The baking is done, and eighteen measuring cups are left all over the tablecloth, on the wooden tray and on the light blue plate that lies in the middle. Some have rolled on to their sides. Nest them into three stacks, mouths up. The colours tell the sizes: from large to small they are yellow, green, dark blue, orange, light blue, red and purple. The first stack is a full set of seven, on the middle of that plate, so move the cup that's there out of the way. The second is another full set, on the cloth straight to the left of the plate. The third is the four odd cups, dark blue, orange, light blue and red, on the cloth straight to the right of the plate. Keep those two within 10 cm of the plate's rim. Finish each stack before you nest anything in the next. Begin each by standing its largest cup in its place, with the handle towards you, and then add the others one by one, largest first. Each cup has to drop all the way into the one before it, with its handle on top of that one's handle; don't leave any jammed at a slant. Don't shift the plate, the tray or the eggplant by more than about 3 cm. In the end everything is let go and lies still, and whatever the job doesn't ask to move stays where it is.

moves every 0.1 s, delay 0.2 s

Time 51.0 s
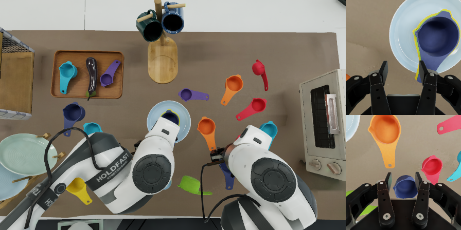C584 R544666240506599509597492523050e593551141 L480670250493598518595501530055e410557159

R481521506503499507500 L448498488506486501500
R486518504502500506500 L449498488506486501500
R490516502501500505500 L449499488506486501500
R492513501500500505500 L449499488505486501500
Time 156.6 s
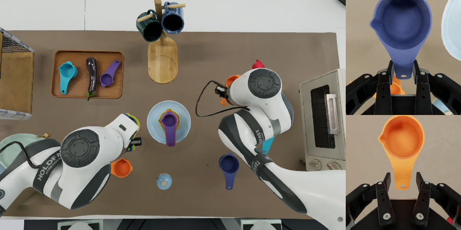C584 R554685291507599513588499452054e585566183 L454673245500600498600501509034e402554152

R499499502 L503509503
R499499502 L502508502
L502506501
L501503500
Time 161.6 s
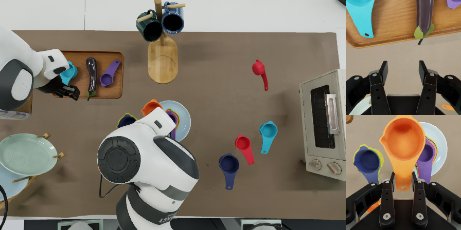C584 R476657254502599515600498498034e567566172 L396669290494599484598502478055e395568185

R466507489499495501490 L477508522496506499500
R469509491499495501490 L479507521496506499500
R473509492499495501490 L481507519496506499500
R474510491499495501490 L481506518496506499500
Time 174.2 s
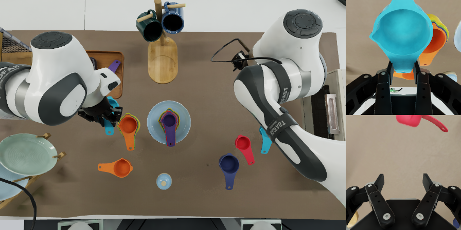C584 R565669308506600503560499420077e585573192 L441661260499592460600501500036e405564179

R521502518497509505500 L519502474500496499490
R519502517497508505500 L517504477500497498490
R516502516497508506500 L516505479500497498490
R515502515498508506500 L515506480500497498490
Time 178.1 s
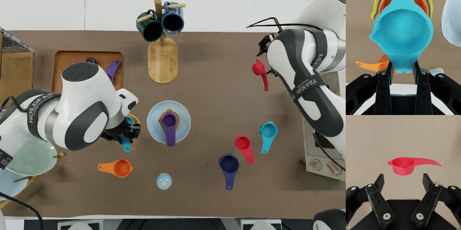C584 R587673322501600499540499408077e592587205 L455666246504590457600500509036e406561173

hold
hold
hold
hold
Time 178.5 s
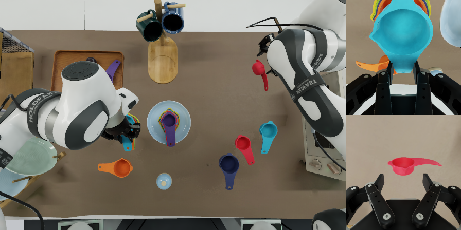C584 R587673322501600499540499408077e592587205 L455667247504590457600500509036e406562173

R500503499 L499501499
R500506499 L499502499
R500509499 L499503499
R500512499 L499504499
R500514500 L500504499
R500516501 L500505499
R500516502 L500505499500501500490
R499517503 L500505500
R499514504 L500505500
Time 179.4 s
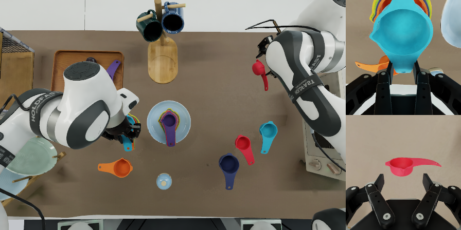C584 R588675321501600497540497408077e592587205 L455667246504590457600500509036e406562174

R499514504 L499505500
R500514504 L499506501
R500515504 L499507501
R500513503 L499507501
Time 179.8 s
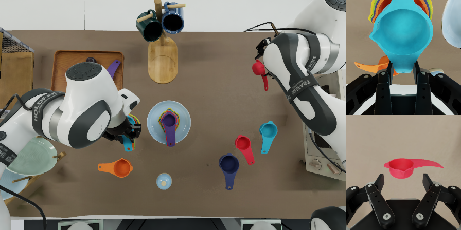C584 R587678321501600497540497408077e592588206 L455668246504590456600500509036e407562174

R500514503 L499507501
R499514503 L499507500
R499515503 L499508500
R499513504 L499507500
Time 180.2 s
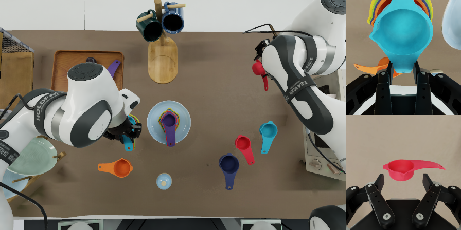C584 R588680321501600497539497408077e592588206 L455670246504590456600500509036e407563175

R500514504 L499507499
R500514504 L498508499
R500515504 L498508499
R500513503 L498507499
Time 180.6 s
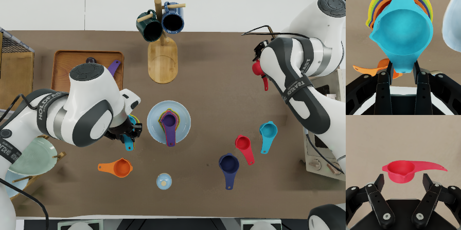C584 R587682321501600497539497408077e592589206 L455671247504590456600500509036e407563176

R500514503 L498508498
R499514503 L498508498
R499515503 L498509498
R499513504 L497508498
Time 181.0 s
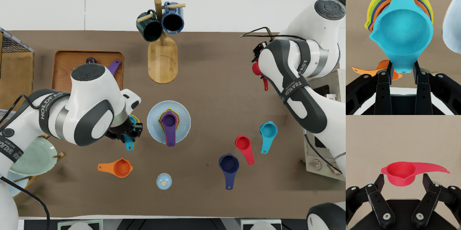C584 R588684321501600497539497408077e591590207 L456672247504590456600500509036e407564176

R500511504 L497507497
R500508504 L497505497
R500507504 L497504497
R500506504 L497504497
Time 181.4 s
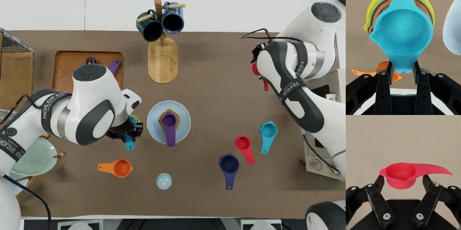C584 R587687321501600497539497408077e591590207 L456673247504590456600500510036e407564177

R500506504 L497504497
R500505502 L497503497
R500504501 L497501497
R500502500 L497499497
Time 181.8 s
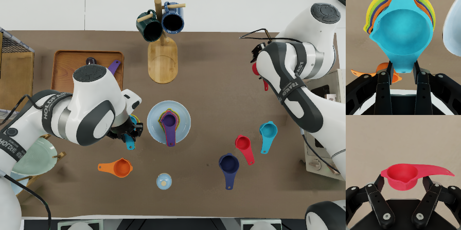C584 R587688322501600499539499408077e591590207 L456675247504590456600500509036e407564177

L498498498
L498497498
L498498498
L498498499
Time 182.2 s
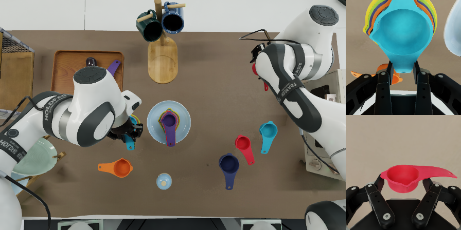C584 R588688322500600499539499408077e591591207 L455675247504590457600499509036e407564176

hold
hold
hold
hold
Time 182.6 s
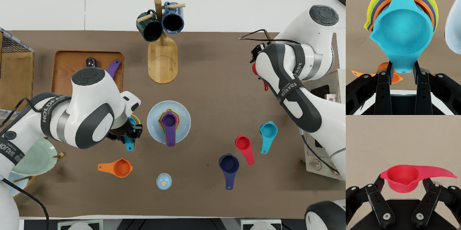C584 R588688322500600499540499408077e591591207 L455674246504590457600499508036e407563176

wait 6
R500499500500500500460 L500501501500500500519
R500498500500500500460 L500500501500500500519
R500498500500500500460 L500488503500501500519
R500497500500500500460 L500475505500501500511
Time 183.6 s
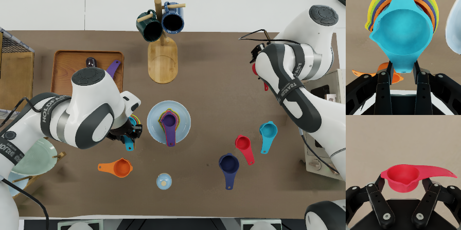C584 R587688322500600499540499408068e591591207 L455674246504590457600500508039e407563175

R500490499500500500460 L496470516503503500500
R500482499500500500460 L493468526505505500500
R498475498501500496460 L489475536507507500500
R496471496502500493490 L488484541507508501500
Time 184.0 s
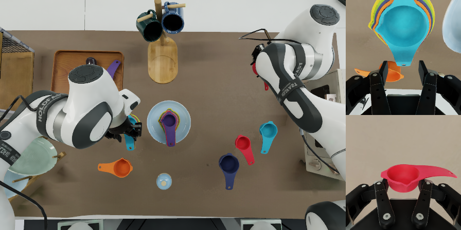C584 R587687322500600500540500408057e591590207 L454670248503591459600499507054e407563175

R488476492504499488490 L488492544507508500500
R483483488505500483490 L489498547507508500500
R479492485506501481490 L490504550508508499500
R477498485507501480490 L490507552508508499500
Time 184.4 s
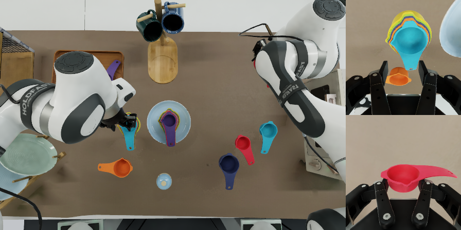C584 R584679323507600504542501409057e587586204 L450665260499595469600500497054e406563176

R479502486508501480490 L490508553508508499500
R481503487508501480490 L490507553508508499500
R482503488509501481490 L490506553508508498500
R482502489509501481490 L490506552508508498500
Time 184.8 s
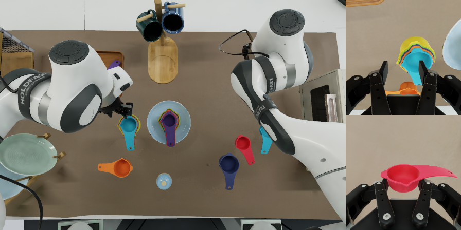C584 R574679320525596511543499410057e579583199 L446666273497598479599501489054e407566180

R482502490510501481490 L489506552508508498500
R481501491510501481490 L489507552508507498500
R480501492510501481490 L489507553508507498500
R479502494511500481490 L489507553508507497500
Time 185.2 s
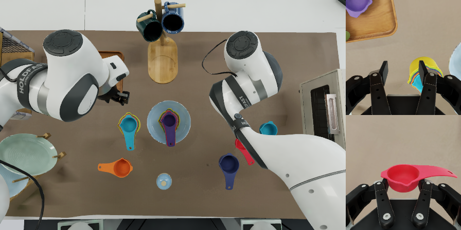C584 R568680316539591517543498410057e572582196 L443668285497599487598501481054e406568184

R480504495511500480490 L489508553508508497500
R481505496511501480490 L488508553508508497500
R481507496511501479490 L488508553508508497500
R480506498511501479490 L488509553508507497500
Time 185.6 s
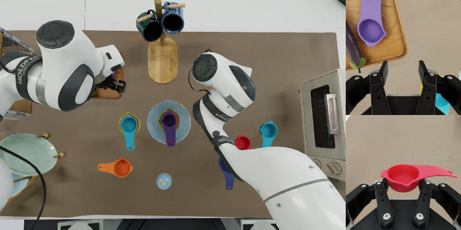C584 R559680313552582525544499410057e564583192 L439669298498600497596501473054e406572189

R487504502509501484490 L492507541506505497500
R488503505509501485490 L492507538505504497500
R491502508509501486490 L493507535505504497500
R492502509510501486490 L493506534505504497500
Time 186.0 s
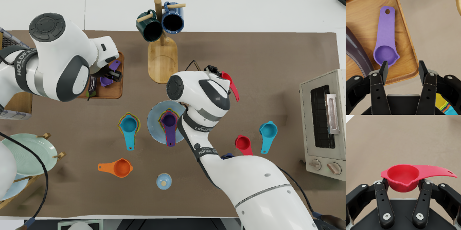C584 R552683309564571530545497411057e555587189 L435672311501600505594501465054e405576194

R493501509509501488490 L495505528503502497500
R495503510508501490490 L496507525503502497500
R497504511507501491490 L497507523502502497500
R500504511507501492490 L498508521502502497500
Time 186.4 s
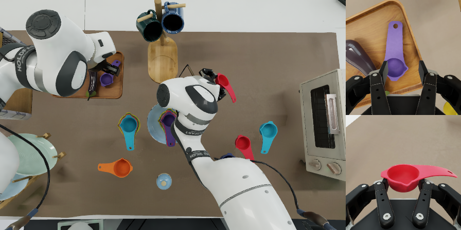C584 R550685308570564533545497411057e551591189 L433673317502600510592502461054e404579197

R500503511507501493490 L498508519502501497500
R500503510507501494490 L499507519502501497500
R499502509506500494490 L499507518502501496500
R499502509506500494490 L498506518502501496500
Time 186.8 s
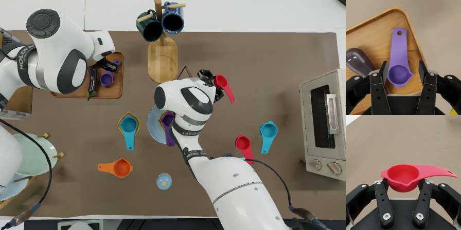C584 R549688308571562533544497410057e550593189 L433675320503599512591503459054e404581198

R499502509506500494490 L498505516502500496500
R499500510506501494490 L499504513501500496500
R499499510506501495490 L501503511500499497500
R500497510506501495490 L502502509500499497500
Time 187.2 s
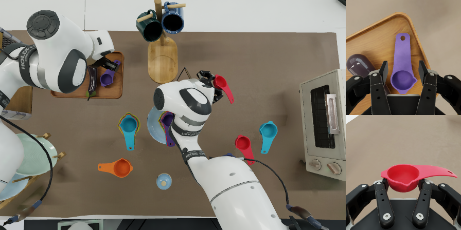C584 R549689308572561534545497411057e549594190 L432676323503599514590503457054e403582199

R500497509506500495490 L502501509500499497500
R500497509506500495490 L502501508499499497500
R499499507505500496490 L501502508499499497500
R499500505503501497490 L500502505
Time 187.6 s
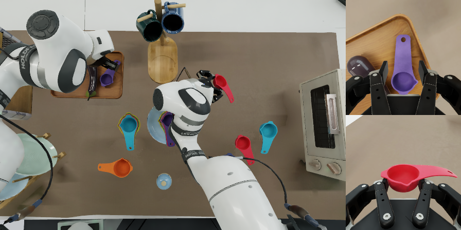C584 R549688309573558535545498411057e548596190 L432676324504599515590503457054e403583200

R500500503 L501502502
R500499502 L502500499
R501499501 L503498497
L502498497
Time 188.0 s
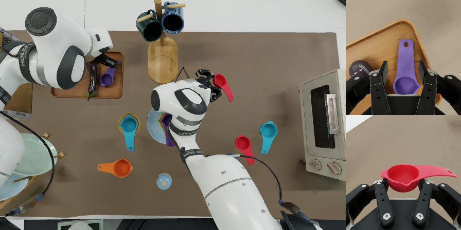C584 R549689311575555536544499410057e547598190 L431677326506599515591501458054e402585202

L501498497
L500499497
L500499497
L499499497
